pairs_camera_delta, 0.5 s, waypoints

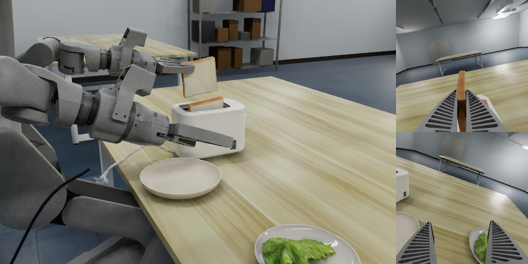R 21 20 746, 83 24 51, 53 -2 -85, 119. L -29 -195 1135, 91 2 41, 35 49 -80, 15. Camera 483, 0 -94 -34

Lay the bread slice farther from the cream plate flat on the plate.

R: grip=-1 | L: position x=+7 y=-6 z=-32 rotation rx=+15.0 ry=+13.8 rz=+0.7 grip=-2
